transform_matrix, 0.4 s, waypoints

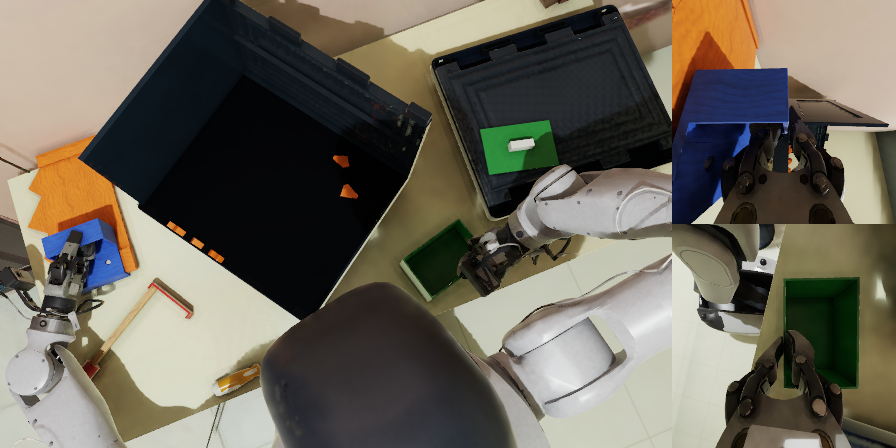R 146 -275 63, -9 67 -74, 99 10 -3, 3. L 568 318 89, 77 -63 -5, 6 0 100, 4. Camera 169 -7 1166, 16 -10 -98, -51 -86 0
right matrix: -0.053 0.995 -0.088 0.146 0.739 0.098 0.667 -0.275 0.672 -0.030 -0.740 0.063; gripper: 0.003
left matrix: 0.631 0.060 0.773 0.568 0.775 -0.002 -0.632 0.318 -0.036 0.998 -0.047 0.089; gripper: 0.004

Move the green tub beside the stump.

right matrix: 0.085 0.975 -0.204 0.186 0.650 0.101 0.754 -0.221 0.756 -0.196 -0.625 0.188; gripper: 0.000
left matrix: 0.631 0.059 0.774 0.568 0.775 -0.003 -0.632 0.317 -0.035 0.998 -0.047 0.089; gripper: 0.000
